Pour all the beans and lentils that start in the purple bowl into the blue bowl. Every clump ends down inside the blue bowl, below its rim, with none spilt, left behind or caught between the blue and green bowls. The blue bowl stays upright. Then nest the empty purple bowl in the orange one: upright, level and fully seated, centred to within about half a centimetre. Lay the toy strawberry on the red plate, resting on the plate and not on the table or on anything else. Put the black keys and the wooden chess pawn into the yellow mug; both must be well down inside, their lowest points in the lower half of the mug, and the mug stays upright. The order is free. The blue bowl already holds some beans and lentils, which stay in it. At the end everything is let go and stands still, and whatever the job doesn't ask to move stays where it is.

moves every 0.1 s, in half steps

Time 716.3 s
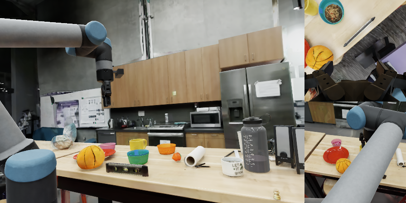C497 R449494448501600500536500407085

R510504507
R541514526500504500500
R584530552500508500500
R626552574500512500500
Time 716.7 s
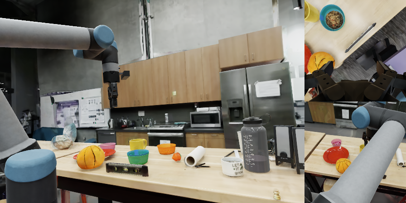C497 R459497454501600500533500406085

R658576587499512502500
R679602593499514502500
R689626592499516502500
R689648583500518500500
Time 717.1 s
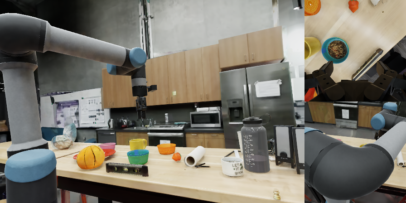C497 R491515470501600500524500403085

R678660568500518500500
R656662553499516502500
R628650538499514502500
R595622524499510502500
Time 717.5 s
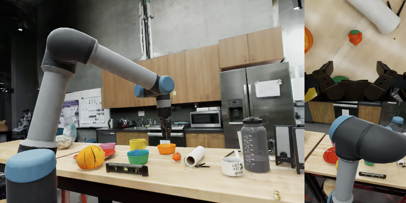C497 R518543480500600500515500401085

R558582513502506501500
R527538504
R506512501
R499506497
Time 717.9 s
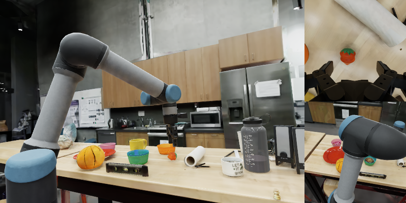C497 R523549481501600501513501401085

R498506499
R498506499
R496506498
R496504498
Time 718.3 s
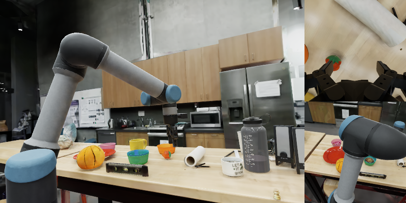C497 R523550481500600501513501401085

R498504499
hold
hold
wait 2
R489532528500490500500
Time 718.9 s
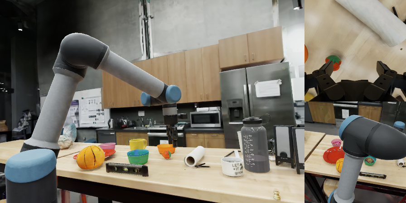C497 R523551481500600501514501401085

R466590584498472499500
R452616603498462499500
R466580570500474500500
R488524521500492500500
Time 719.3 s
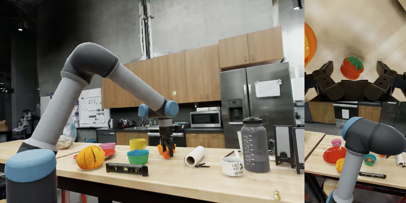C497 R517566495500600500530500405085

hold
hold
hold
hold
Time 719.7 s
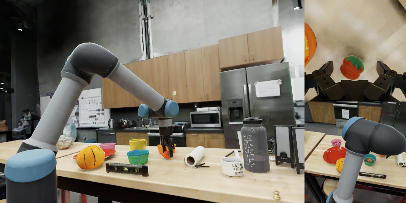C497 R517566495500600500530500404085

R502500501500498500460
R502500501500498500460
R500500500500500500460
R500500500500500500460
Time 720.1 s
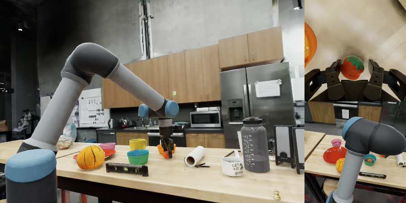C497 R517566495500600500530500405049

R500500500500500500460
R500498500500500500460
R500500500500500500460
R500500500500500500460
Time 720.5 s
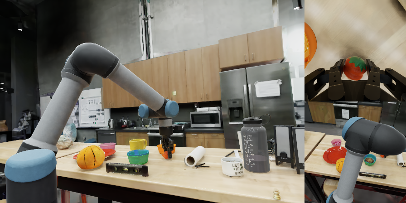C497 R517566495500600500530500405043

R500500500500500500460
hold
R486474511500492500490
R445410536500474500490
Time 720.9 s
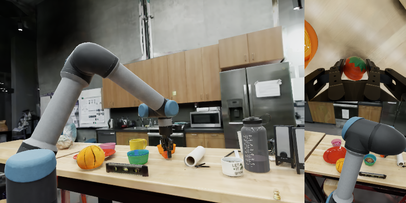C497 R515563496500600500533500406043

R391330560500450500490
R347276564500436500490
R340278545501438498490
R379338521503456499490
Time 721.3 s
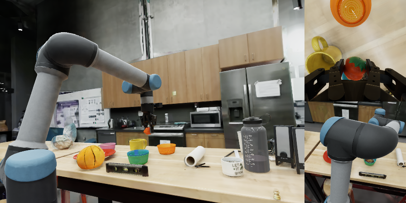C497 R493532505499600499561500421043

R439420506503478499490
R484476501501494498490
R500494500
R500494500
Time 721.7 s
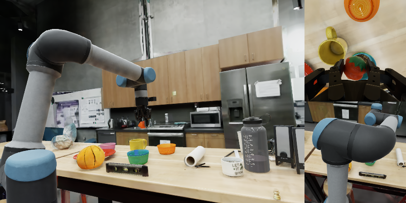C497 R486523506500600499568500427043

R500494500
R500494500
R500496500
hold
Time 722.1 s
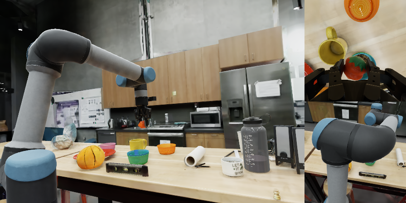C497 R486522506500600500568500427043

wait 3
R483506512500492500490
R437522543500470500490
R368546580499440502490
R301572604499412502490
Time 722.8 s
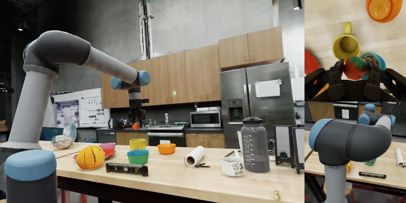C497 R471526515501600500583500444043

R254588603499398502490
R235594587499394502490
R244588561497402501490
R283576535497418501490
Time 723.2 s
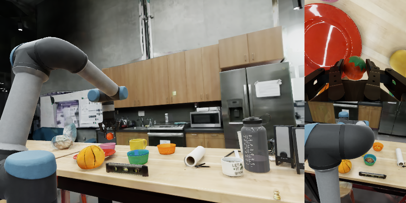C497 R426540530500600501600500504043

R355554514498446499490
R434532504497474501490
R483518498497494501490
R499512497
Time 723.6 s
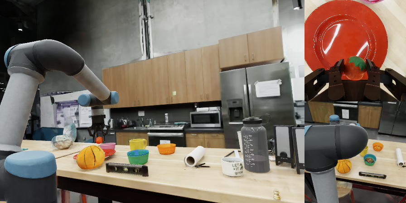C497 R413544531500600501598500522043

R499512497
R499512497
R499510497
R501508498
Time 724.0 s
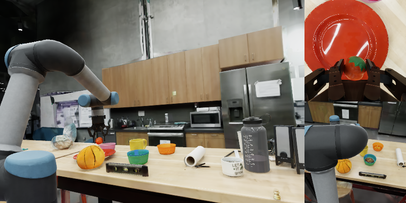C497 R413545531500600500598500521043

R501504498
hold
hold
hold
R483540507
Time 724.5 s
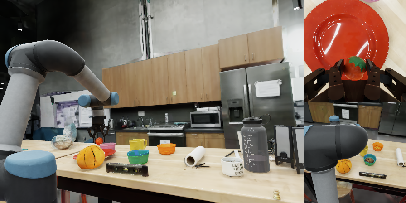C497 R413545531500600500598500521043

R451612519
R435642520
R455594511
R483530503
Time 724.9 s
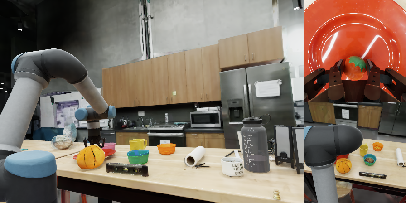C497 R405564534500600500598500521043

hold
hold
hold
R500500500500500500514
R500498500500500500514
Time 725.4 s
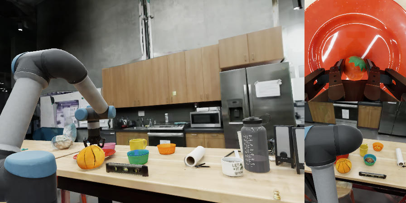C497 R405564534500600500598500521043

R500498500500500500514
R500498500500500500511
R500488500
R500478500
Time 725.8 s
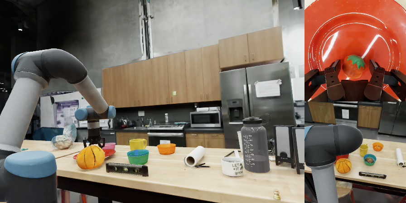C497 R405563533500600499598501521057

R499470502
R501466503
R501464503
R501462503
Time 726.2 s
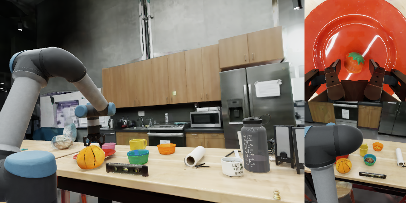C497 R405559533500600499598501521057

R501462503
R501462503
R501472503
R501482503
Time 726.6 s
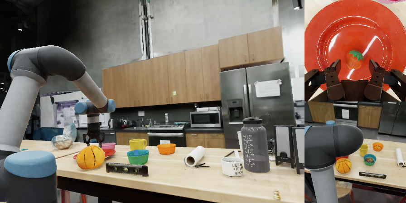C497 R405555533500600499598501521057

R501490503
R501490503
R501490503
R500494500
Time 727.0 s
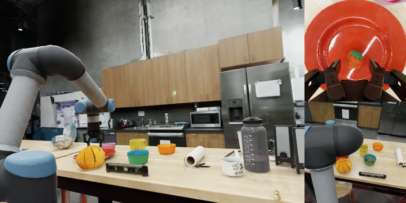C497 R405554534500600499598500521057

R500496500
hold
hold
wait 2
R501496512501498498500
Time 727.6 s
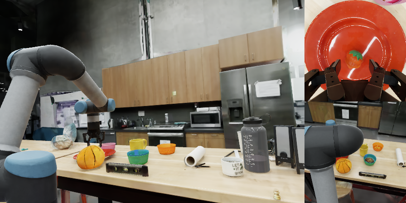C497 R405554534500600500598500521057

R502488541503494493500
R500478582504488487500
R496472614504484482500
R490468631504482478500
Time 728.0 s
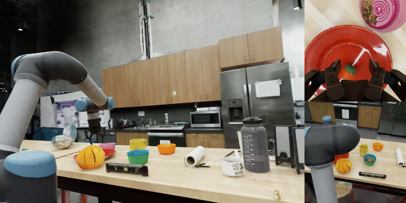C497 R404548549508600503596491528057

R486470631505482476500
R480474619506484478500
R482482593503486484500
R485492559501492489500
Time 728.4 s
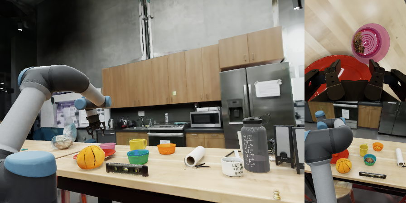C497 R401542569519598509591479536057

R494502526499496493500
R497510505
R500512500
R500512500
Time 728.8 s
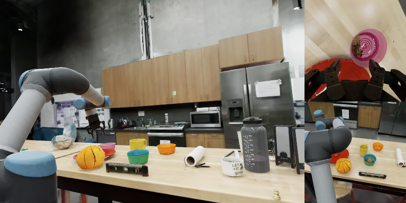C497 R401541571521597509590477537057

R500512500
R500508500
R500506500
hold
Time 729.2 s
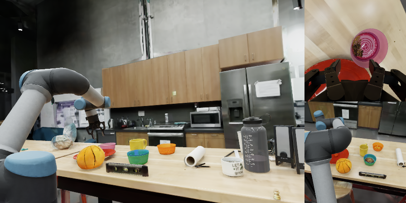C497 R401542571522597508590477537057

hold
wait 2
R498530508
R496588522
R494612526
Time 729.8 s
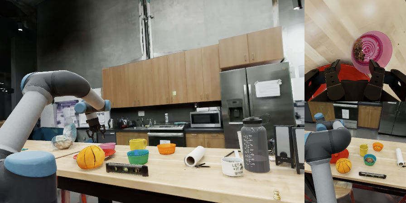C497 R400551573522597508590477537057

R497576516
R498524504
hold
hold
hold
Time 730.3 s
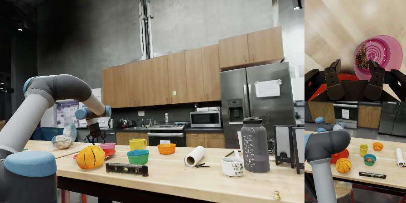C497 R400557575522597508590477537057

R501500498500500500460
R503500499500500500460
R503498499500500500460
R502496501502500501460
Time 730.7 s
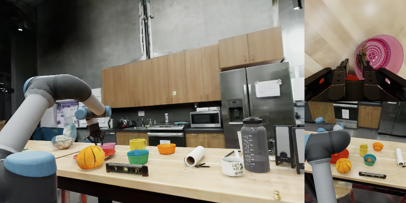C497 R400558574522597508590477537021

R502496501502500501474
R502496501502500501484
R502494501500500500494
R500496500
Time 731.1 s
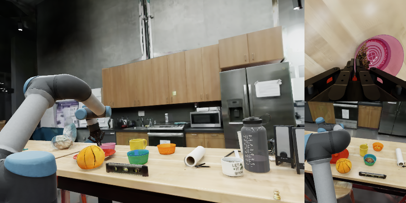C497 R400558574521597508590477537003

R500496500
hold
R500488500
R500480500
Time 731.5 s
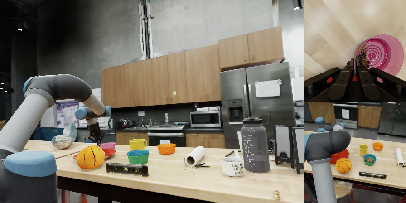C497 R400557574521597508590477537003

R499472502
R499470502
R499470502
R500470500
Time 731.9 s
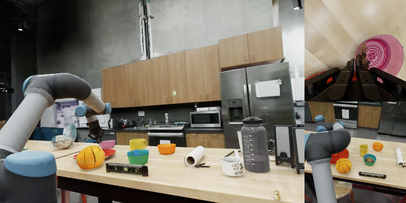C497 R400553574521597508590477537003

R499478502
R499486502
R499494502
hold
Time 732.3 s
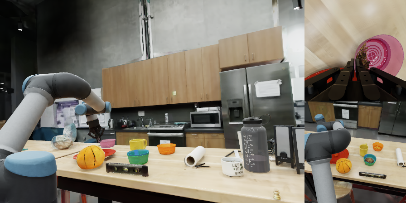C497 R400551574521597508590477537003

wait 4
R518486491496500503497
R564454460489500508497
R621408410481498520497
R665366356474498530497
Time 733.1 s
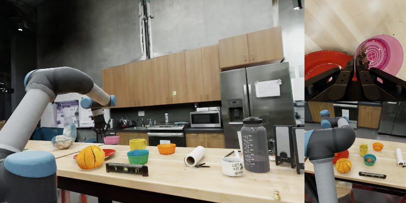C497 R414540564514599501591487539003

R674340311474500541497
R610394369484500528497
R589394352487502531497
R575390332490502535497
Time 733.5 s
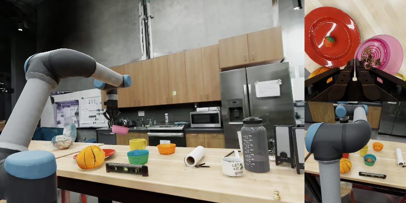C497 R436517537493599490591510539003

R581360286492504545497
R546388327498504537497
R520430390499504524497
R507472450498502513497
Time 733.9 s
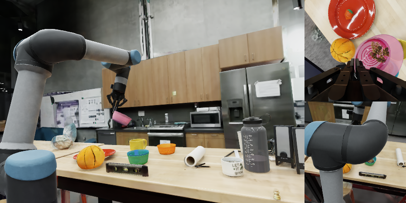C497 R444498509474596488588529537003

R502498487
R501506498
R500508500
R500508500
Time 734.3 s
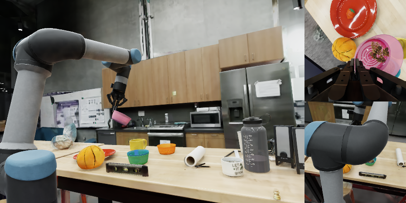C497 R444498508472595488588531537003

R502506501
hold
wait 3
R513522486495500506497
R545570448483498525497
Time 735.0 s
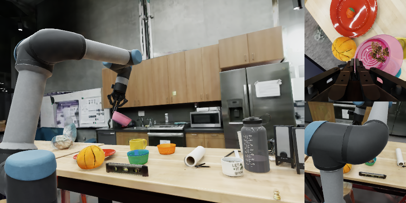C497 R446500506469594486587534536003

R577618402471498550497
R588636369468500571497
R574616369474504572497
R546574405485504555497
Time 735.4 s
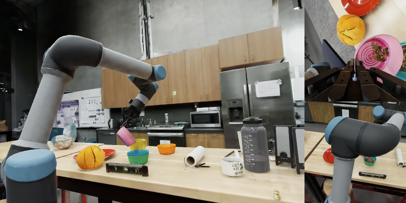C497 R458520487439574472569567528003

R520534454494502526497
R503508488498500508497
hold
hold
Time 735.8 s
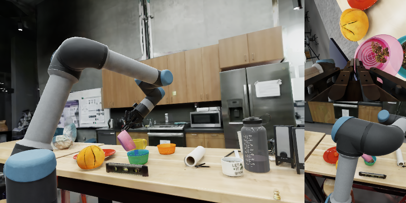C497 R461524481430566471561575525003

hold
hold
R509500504498500508497
R515500510494500517497
R523502511490500524497
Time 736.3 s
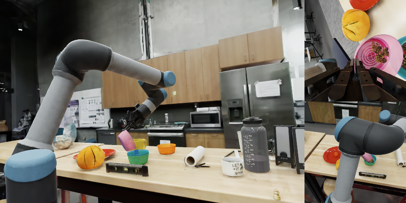C497 R462524482426560469556580523003

R522504510489500523497
R524504510490500524497
R524504510490500524497
R526504510490500526497
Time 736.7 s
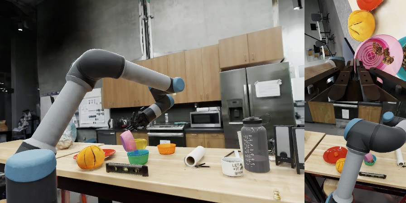C497 R466525484419548466544588519003

R526506510490500526497
R526506510490502524497
R526508510490502524497
R528508511489500523497
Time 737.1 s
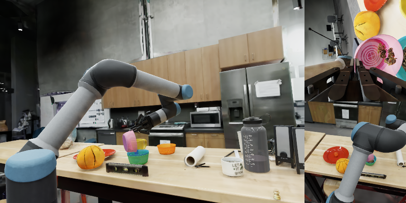C497 R471526486412530464528595512003

R528510511490500524497
R528510511490500524497
R526512510490500524497
R526512510490500524497
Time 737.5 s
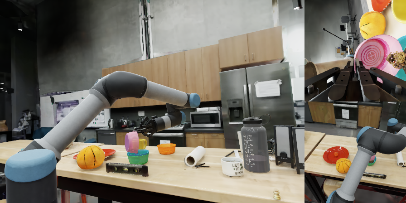C497 R475528488408514462513599505003

R524512510491500522497
R517510506495500515497
R517508506493500514497
R516508503493500514497
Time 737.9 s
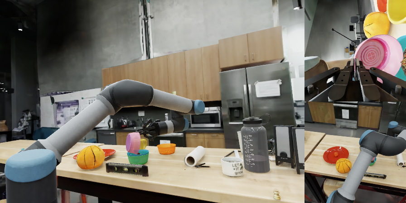C497 R478529489407503462502600501003

R520508505492500516497
R515506505495500515497
R515506505496500513497
R515504505496500513497
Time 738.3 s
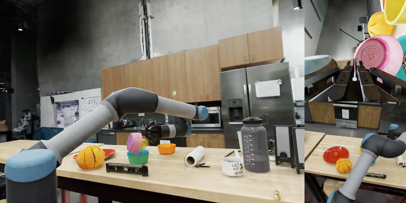C497 R481530490408493462494600498003

R514504503495498511497
R510500503496498509497
R504498500497500507497
R500492500497500505497
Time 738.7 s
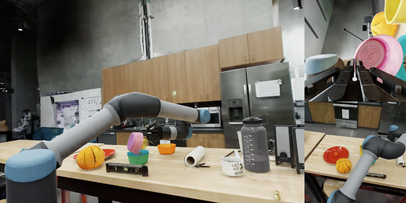C497 R482530491408487462488599495003

R498488499497500505497
R496484498
R496484498
R495484497499500502497
